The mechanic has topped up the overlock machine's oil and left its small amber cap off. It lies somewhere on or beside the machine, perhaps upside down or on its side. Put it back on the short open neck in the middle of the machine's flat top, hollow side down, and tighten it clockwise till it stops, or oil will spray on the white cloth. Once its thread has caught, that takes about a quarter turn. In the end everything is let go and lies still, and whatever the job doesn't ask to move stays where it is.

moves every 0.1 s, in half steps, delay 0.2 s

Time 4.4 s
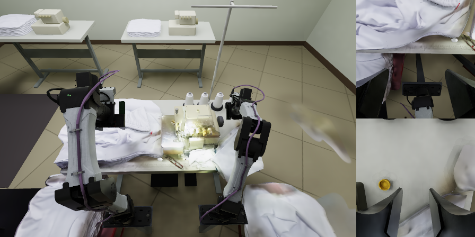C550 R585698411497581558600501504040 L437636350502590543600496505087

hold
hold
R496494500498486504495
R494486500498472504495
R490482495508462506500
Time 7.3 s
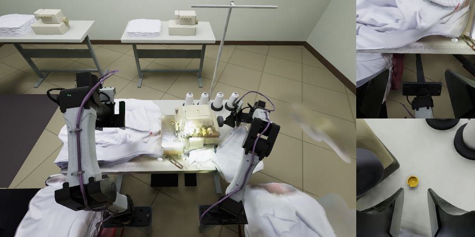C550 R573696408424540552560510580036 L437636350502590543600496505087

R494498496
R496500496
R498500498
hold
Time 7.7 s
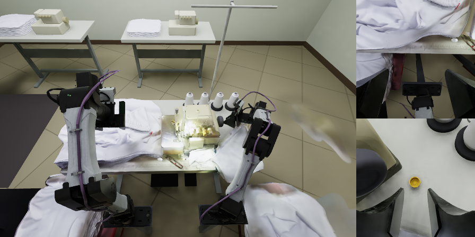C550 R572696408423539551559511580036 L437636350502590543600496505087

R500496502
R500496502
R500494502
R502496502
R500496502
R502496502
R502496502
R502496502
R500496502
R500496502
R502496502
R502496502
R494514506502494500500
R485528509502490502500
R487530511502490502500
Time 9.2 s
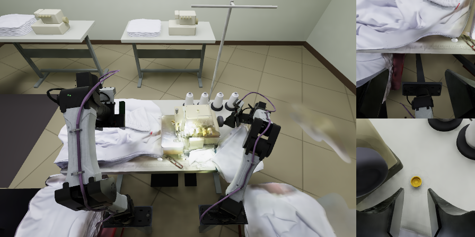C550 R572695407423539551559512580036 L437636350502590543600496505087

R483546511502490504500
R475562509498488508500
R471566508496488508500
R471560508498488508500
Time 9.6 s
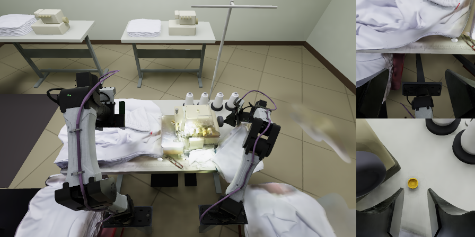C550 R572696409423538550558509581036 L437636350502590543600496505087

R476550507498490508500
R478544507500492508500
R478544507500494506500
R475548509500494506500
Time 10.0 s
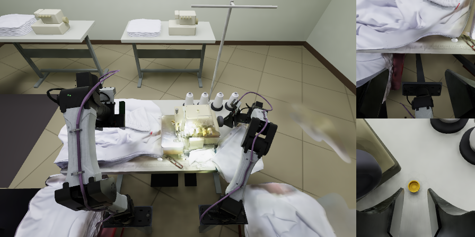C550 R570699410421538548555511583036 L437636350502590543600496505087

R475550509498494506500
R480550505498496506500
R484550501496496508500
R488550499496498508500
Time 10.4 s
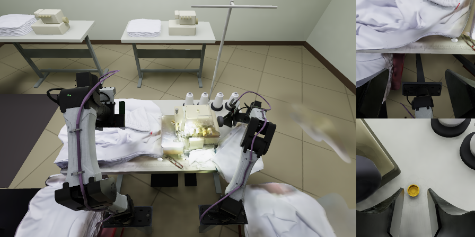C550 R568699411420538547554509584036 L437636350502590543600496505087

R488550497494498508500
R486550497494498508500
R486546497494498508500
R488532497496498506500
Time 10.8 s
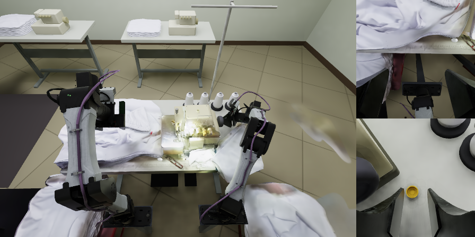C550 R568701411420537547554509584036 L437636350502590543600496505087

R494512500
hold
R502494500
R502496500
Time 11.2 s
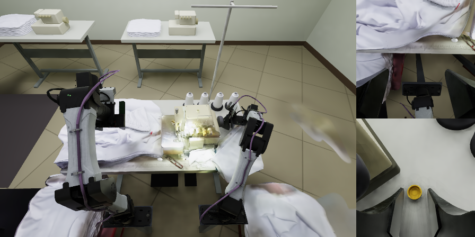C550 R566706411419536546553512584036 L437636350502590543600496505087

R502496500
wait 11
R500498500500500500464 L500500500500500500460
R502498500500500500464 L500500500500500500460
R502498500500500500479 L500500500500500500469
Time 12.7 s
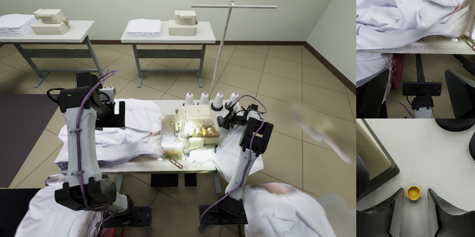C550 R566706411419536546553512584021 L437636350502590543600496505071

R502498500500500500479 L500500500500500500492
R502498502500500498479 L500500500500500500495
R502496502
R502498502
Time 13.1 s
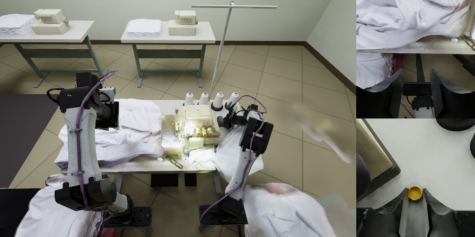C550 R566706411418536545553513584022 L437636350502590543600496505040

hold
R524480495500506498490
R547462489500512500490
R563442484500518500490
R557442487502516498490
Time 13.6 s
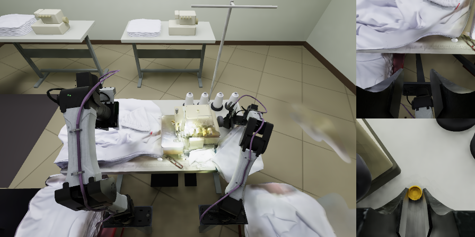C550 R567705410419536546553514583022 L437636350502590543600496505040

R547416487500518500490 L509498513510502503500
R531400484498518502490 L520496527518502505500
R529390478494520506490 L528492538526504505500
R519414479492516506490 L518482531528500506500
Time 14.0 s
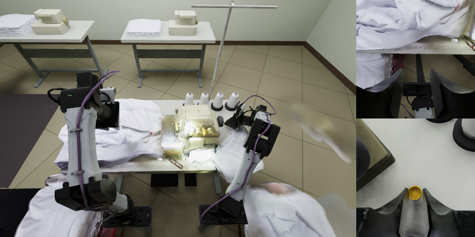C550 R576698409423535553560514579022 L439637351503590543600496503040

R516422473487518511490 L516474533532498506500
R506422470483520515490 L520472537536496504500
R500406468481522517490 L530472544538498504500
R500416472487518513490 L520474535532496504500
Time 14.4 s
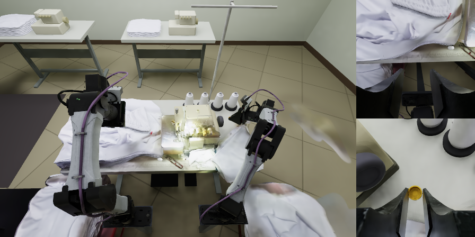C550 R578685407426535558566521572022 L444637356503584554600498498040

R494414474485518513490 L520468537534496502500
R486420469481518519490 L524466537538494500500
R478416467477518523490 L532464538540496498500
R482430471483514517490 L522464531536496498500
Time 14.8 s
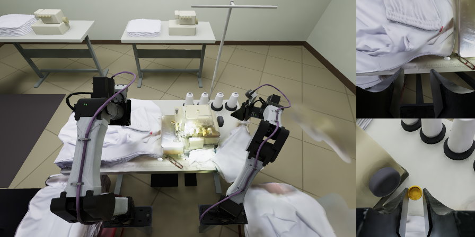C550 R577673404428533561570529566022 L449637360503578563600499496040

R474426470483514519490 L522458533538496496500
R464424468479514523490 L528458534540496494500
R454416465476514527490 L538456534543498492500
R464430472483512521490 L526456530536496494500
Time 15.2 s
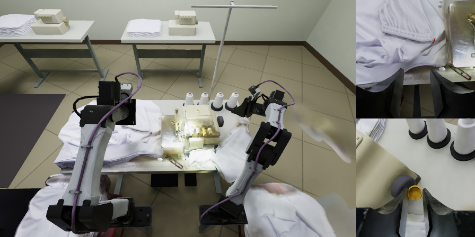C550 R575663401430532563571541558022 L455635363506569572600498494040

R454432471481510523490 L526448530539494490500
R444434471476508527490 L530448528541496488500
R438430468474508529490 L539450524543498486500
R430424464474508531490 L543442523545498485500
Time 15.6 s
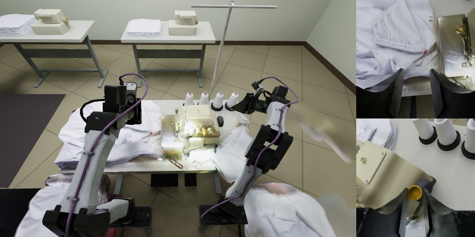C550 R569653397430531564569554549022 L461633365509560580600496492040

R426422462472508532490 L545434523549498481500
R432430466474506531490 L541434520547496481500
R432432468472504530490 L541434516547498477500
R428436468470504532490 L543428515548498475500
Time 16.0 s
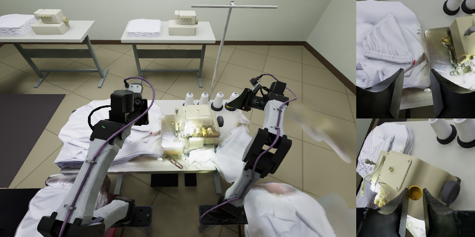C550 R559643393428529563562568539022 L469630366515546587599491488040

R436444470474504529490 L535432512543498476500
R430438466472502530490 L538428508544498472500
R428436464470502532490 L540424504544498468500
R441450473476502527490 L530430502538498472500
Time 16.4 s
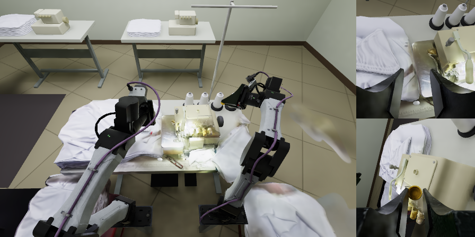C550 R551637390425528560553580528022 L475627367520534592598486484040

R438450470472500528490 L530426498540500470500
R434448470468500530490 L532424494542500468500
R424446468464498532490 L541426486542504464500
R418442463460498532490 L541422486542504462500
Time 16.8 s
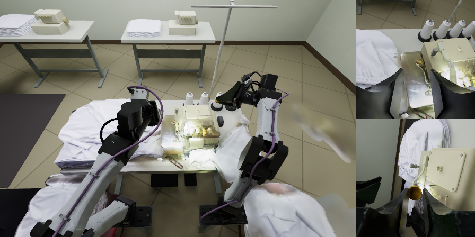C550 R542630386422527556541590513022 L481624366526520595595478479040

R420444461458498532490 L533418486540504460500
R424448464456498532490 L529418486538504460500
R428456466454498531490 L525420483536504462500
R430460468452496531490 L523422483534504462500
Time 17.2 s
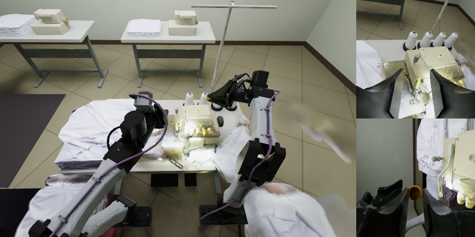C550 R528623381416526547525596491022 L490619363533503594590469470040

R432464468452496529490 L521426483532504466500
R432464470452496527490 L517428485530504466500
R434466470452496525490 L515430489528502470500
R435466472455494523490 L515436491526502471500
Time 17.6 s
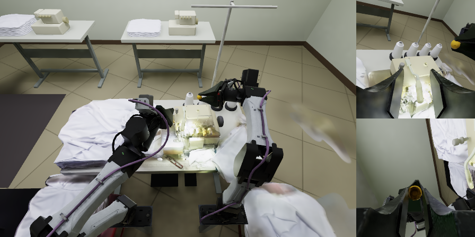C550 R518619377412526539513594469022 L494615361536492593585463463040

R455472479469496516490 L508446492519502477500
R459476482471498514490 L506458498515502481500
R463478482473498512490 L506464500513500483500
R461480482473496512490 L508468502511502485500
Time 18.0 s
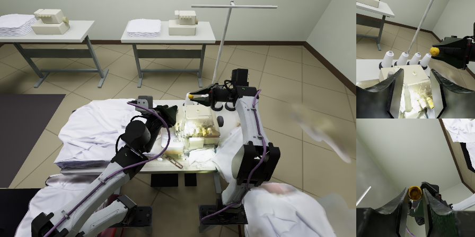C550 R510616374409525532506586449022 L496610360537482591581459459040

R471484484483498509490 L506474500509500486500
R477486487486498507490 L502474500509500488500
R479488487488498507490 L502474498509500488500
R475488487488498507490 L502474500509500488500
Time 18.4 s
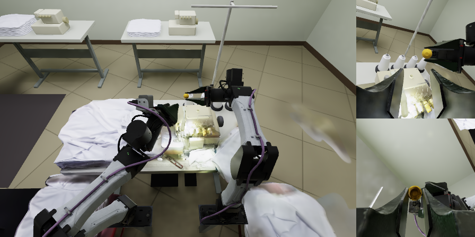C550 R505615373407525527503578437022 L498609361537479590580458457040

R475488487488496507490 L502476500509500488500
R477488487490496505490 L502476500509500490500
R477488487490496505490 L504476498507500490500
R481490489492498506490 L502478498507500490500
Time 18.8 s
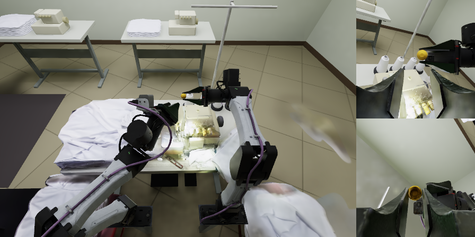C550 R502614372406525523502572431022 L499608361537478590579458457040

R486490491496498504490 L500478498507500490500
R492492494 L496476498507500490500
R494492494 L496476498507500490500
R494492494 L496476498507500490500
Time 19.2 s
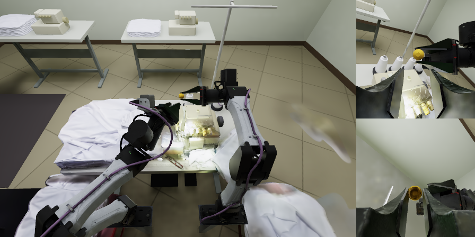C550 R500614372406525522502570428022 L499608361538478590579457456040

R494492494 L498478498506500492500
R494492494 L498484498504500494500
R496494494 L498490500
R498494494 L498496500
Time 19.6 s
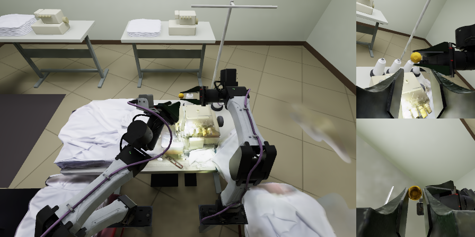C550 R500614372406525522502569428022 L499606361537474589578456455040

R500494494
R500494494
hold
hold
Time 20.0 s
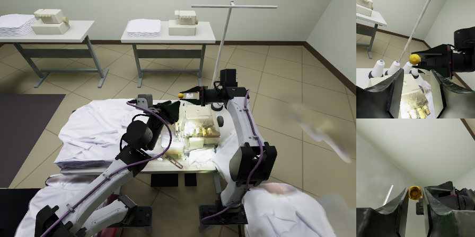C550 R500613371405524522502571429022 L499605361537474589577455455040

hold
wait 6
L507502514506498494500
L514504527513496489500
L518508533515496485500
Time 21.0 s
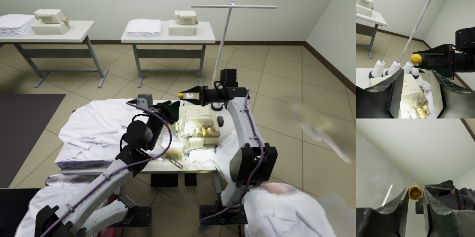C550 R500613371405524522502571429022 L499605361537473589577455455040

L516508529515498487500
L511492517515500487500
L505478510513500489500
L506482508508500492500
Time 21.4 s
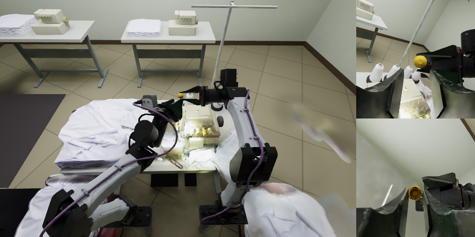C550 R500613371405524522502571429022 L502608367534467588576454454040

L505488510504500496500
L507488512
L507484514
L507482510
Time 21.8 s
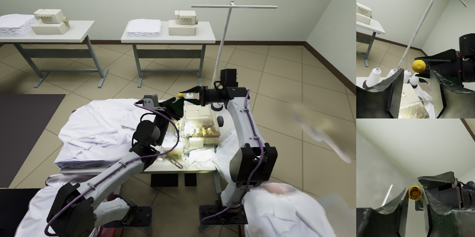C550 R500613371405524522502571429022 L503608369533465588575454453040

L506484506
L504486504
L504486502
L502486502
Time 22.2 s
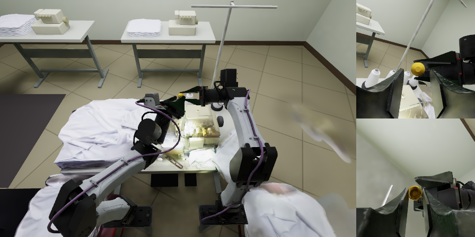C550 R500613371405524522502571429022 L504607370533465588575453453040

L502488500
L500490500
L500494500
hold
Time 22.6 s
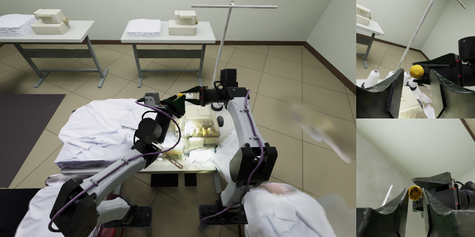C550 R500613371405524522502571429022 L504606370533464587575453453040

hold
hold
L500500500502500498460
L500500500502500498460
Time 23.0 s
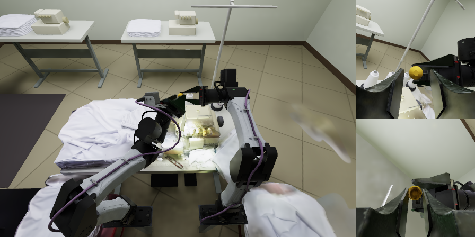C550 R500613371405524522502571429022 L504606370533464587575453453040

L500500500500500500479
L500500498500502500480
L500500498500502500480
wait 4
R500500502500500500519
R500500502500500500519
R500500502500500500516
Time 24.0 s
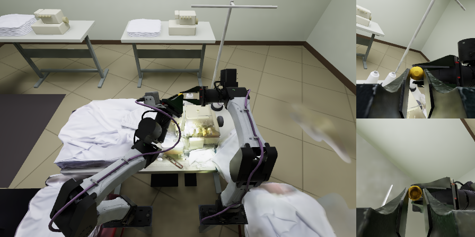C550 R500613371405524522502571429023 L504606370532464587575453453021

R500500502
hold
hold
hold
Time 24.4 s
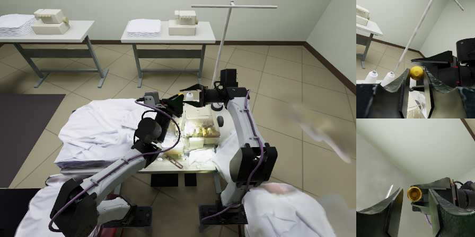C550 R500613370405524522502570429039 L504606370533464587574453452021

R512502503500504500500
R526504505498508500500
R554506507498518500500
R580508509496526500500
R595506516502532498500
R597494518510532493500
R591496519515530489500
R593500519519532483500 L508514508493496512490
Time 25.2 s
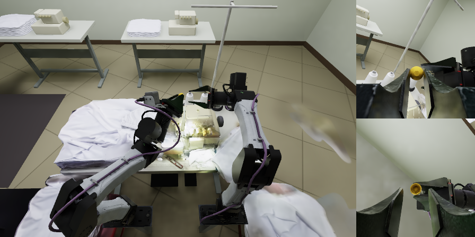C550 R513615374409525534491568427039 L504606370533464587574453452021

R595502518521534475500 L517528515487496521490
R579500513519530475500 L521532517485496525490
R580500507524528467500 L530540528478494533490
R584496505528530460500 L542554536470492538490
